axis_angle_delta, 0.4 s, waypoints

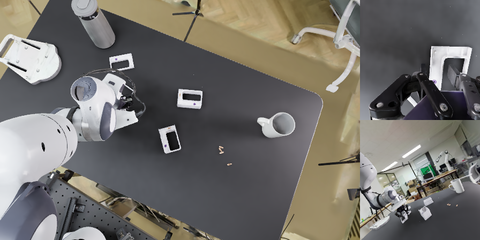R 498 155 25, 11 0 -99, -73 68 -8, 43. Camera 400 -163 964, 18 9 -98, 47 -88 0

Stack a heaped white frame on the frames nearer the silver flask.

rotation: 0.80 -0.43 -0.41 0.5; gripper: 0.1
